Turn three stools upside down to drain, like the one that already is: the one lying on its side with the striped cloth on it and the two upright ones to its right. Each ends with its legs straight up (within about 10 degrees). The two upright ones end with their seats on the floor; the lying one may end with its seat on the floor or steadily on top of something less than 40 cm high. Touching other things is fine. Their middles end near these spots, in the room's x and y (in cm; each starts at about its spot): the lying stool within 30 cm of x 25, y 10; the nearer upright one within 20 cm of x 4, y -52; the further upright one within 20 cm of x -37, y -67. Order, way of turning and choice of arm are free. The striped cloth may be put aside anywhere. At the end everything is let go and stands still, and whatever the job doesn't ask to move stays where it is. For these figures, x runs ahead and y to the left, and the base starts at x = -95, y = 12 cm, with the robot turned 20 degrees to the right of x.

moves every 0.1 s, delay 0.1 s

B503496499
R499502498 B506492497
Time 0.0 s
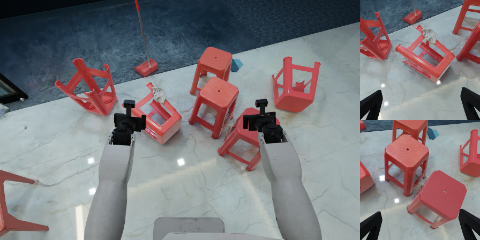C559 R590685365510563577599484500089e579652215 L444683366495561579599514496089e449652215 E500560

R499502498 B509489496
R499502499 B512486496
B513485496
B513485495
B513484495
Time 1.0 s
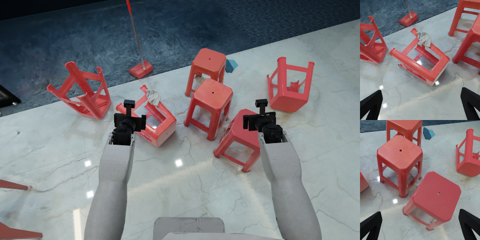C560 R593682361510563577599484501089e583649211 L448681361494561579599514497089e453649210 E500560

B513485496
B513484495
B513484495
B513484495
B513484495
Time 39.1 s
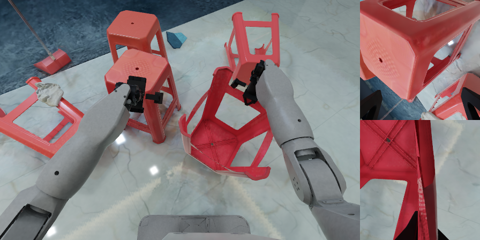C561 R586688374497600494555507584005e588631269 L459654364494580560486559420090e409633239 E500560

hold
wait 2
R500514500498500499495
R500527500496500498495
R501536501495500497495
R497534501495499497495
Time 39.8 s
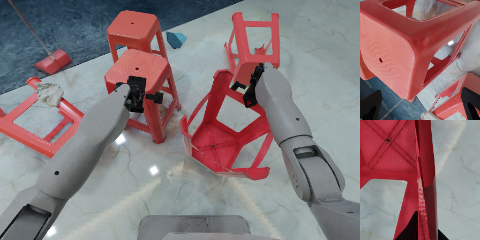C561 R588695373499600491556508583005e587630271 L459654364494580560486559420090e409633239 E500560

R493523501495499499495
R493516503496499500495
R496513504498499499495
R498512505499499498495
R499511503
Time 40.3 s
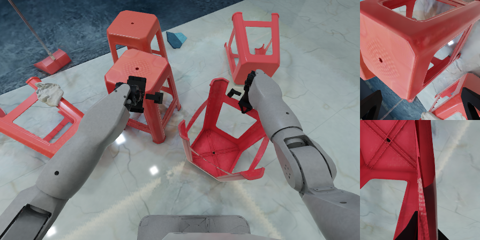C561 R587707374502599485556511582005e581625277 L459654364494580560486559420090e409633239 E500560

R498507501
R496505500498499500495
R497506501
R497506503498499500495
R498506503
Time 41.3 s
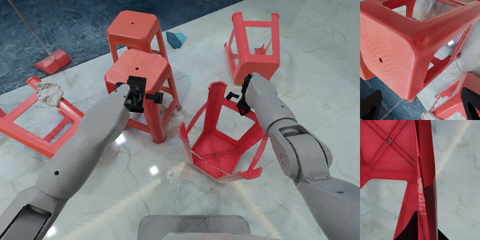C561 R587713374503598482556513582005e578620283 L459654364494580560486559420090e409633239 E500560

hold
hold
R499500500499500499540 L498504498501500500500
R499500500499500499540 L496508497502501500500
R506489504503499499530 L494514494503502499500
R511483499503500500509 L493517492503503499500
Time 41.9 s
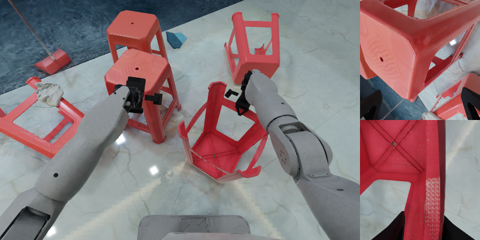C561 R584707377499598482555515582044e579620283 L457656364495577563485562423090e408633236 E500560

R513478495503501501500 L494517492502503499500
R518478495504501500500 L495514493502502499500
R517477495505501500500 L495511495502501498500
R512476493509501496500 L495512494502502499500
R509476491513501492500 L495513494502502499500
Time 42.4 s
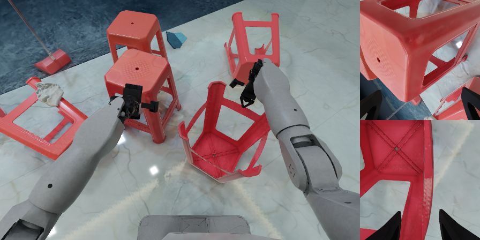C561 R586689378494599492555510583044e586627274 L454661362498574568483567427090e406634229 E500560

R507487488510501492500 L496512494501502499500
R504493485510500491500e516520468 L496512495502502499500
R503491486513500488500e513521465 L495512495503502499500
R503486486516500487500 L493515493502502498500
R501488485516500487500 L493517493502502498500
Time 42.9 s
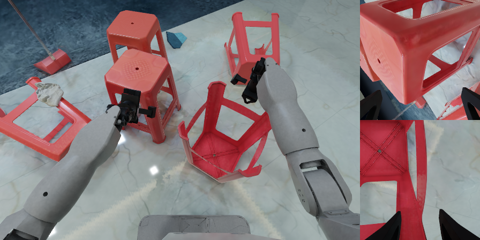C561 R584675374508598515554483582044e592637259 L452666359503570572481571432090e404634223 E500560

R500489481516499488500 L493516494
R500489479516498489500e489524455 L494515493502501499500
R500490476516497490500e481526450 L495513495502502499500
R493492474516496492500 L495513494502502499500
R485495469515493494500 L495513495
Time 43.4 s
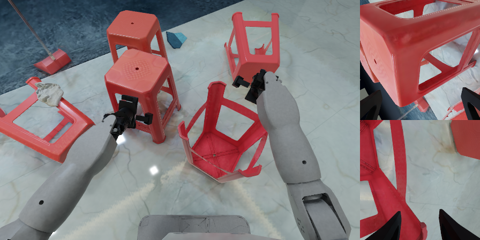C561 R585664368522588542547452574044e590645242 L450670358506566575481574436090e403634218 E500560

R494493469516493493500e486519441 L495512495502501499500
R497493466516492494500e484516438 L495511496502502499500
R495494464516492495500 L495511495
R487496460515490496500 L495511496501501499500
R492496459515489495500e507503433 L496509497
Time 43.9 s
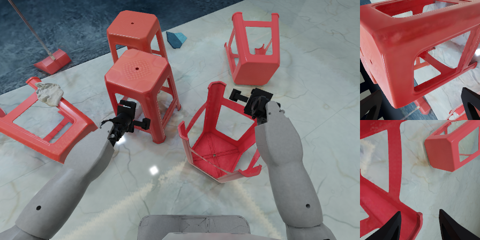C561 R578655354519568571532427561044e587652214 L448675356509563577480577440090e401634213 E500560

R494496458515488495500e511499433 L495510496501501499500
R497496459514489496500e515495434 L496509496
R499501470509493497500e513495453 L497506497
R498501469510492497500e515492453 L498505498501500499500
R495497466513490497500 L498505499
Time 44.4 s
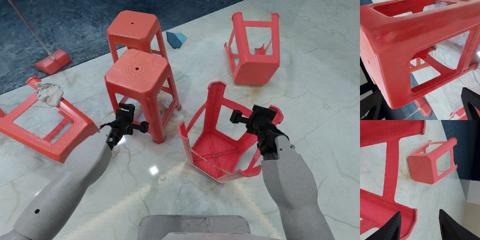C561 R574651340509552585520415550044e591650191 L446677355510561578479578441090e401634211 E500560

R496492461515489496500 L497508497501501499500
R494500456513488496500 L498508497
R494499457513488497500 L497507497
R495496458513488497500 L497505499501500499500
R494496459513488496500 L498504499
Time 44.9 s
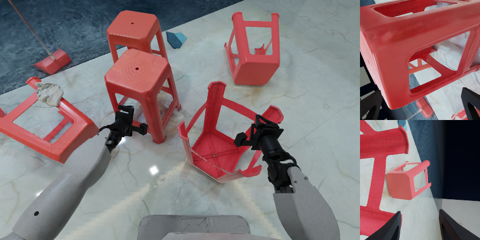C561 R570642323490524596508404525044e599642167 L445679354512559580479580444090e401634210 E500560

R494499462512489496500 L498505498
R496503473507493497500 L500504498
R498503478505494498500 L500503499
R497500480507494498500 L499503500
R498499482507495498500 L499503500
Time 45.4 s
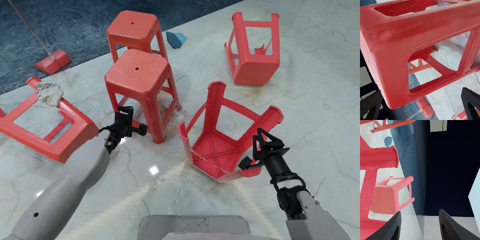C561 R568639312478510597503401511044e607633154 L445680354512559580479580444090e401634209 E500560

R498504483504496498500e515486488 L500503499500501500500
R498503486503497498500e514488491 L500502499
R498503488503497498500 L499502499
R498503488503497499500
R498503488503497499500
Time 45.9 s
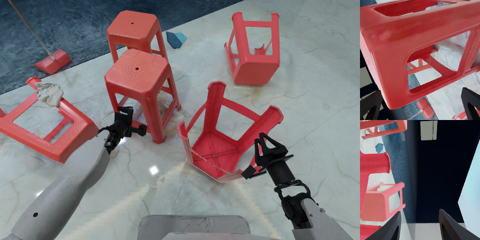C561 R567637307472503596502400504044e612628150 L445681354513559580479580444090e400634209 E500560

R499503489503498498500
R500503490503498498500
R500504492
R500505495
R500505496
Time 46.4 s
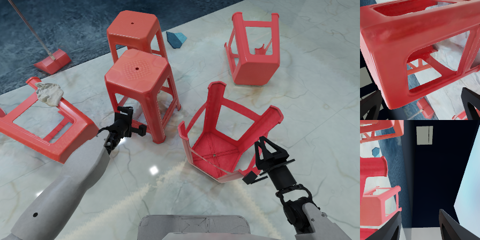C561 R566636304469500595501400500044e613626148 L445681354513559580479580444090e400633209 E500560

R500505496
R500505497
R500505496
R501504497
R501504498
R500503499
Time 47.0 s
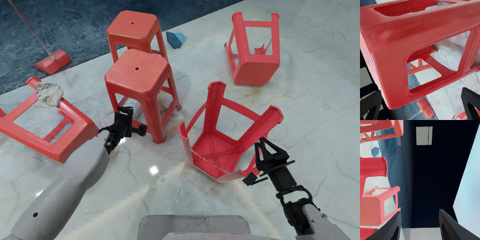C561 R566636303468500595501400500044e614625148 L445681354513559580479580444090e400633209 E500560

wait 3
B503503502
B506507504
B508512504
B510515506
B511516506
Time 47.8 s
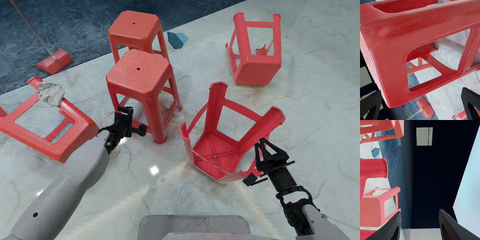C560 R557633306468500595500400500044e605621151 L435677356513559580479580444090e392630211 E500560

B511517506
B511517506
B511517506
B511517506
B511517506
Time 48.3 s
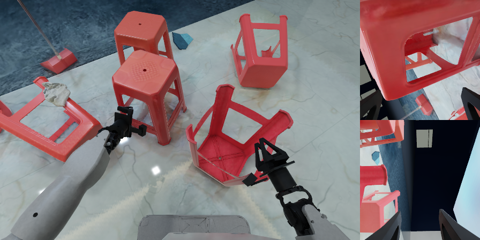C560 R567634303468500595500400500044e616623148 L445678353512559580479580444090e402631208 E500560

B511517506
B511516506
B511516506
B511516506
B510517506
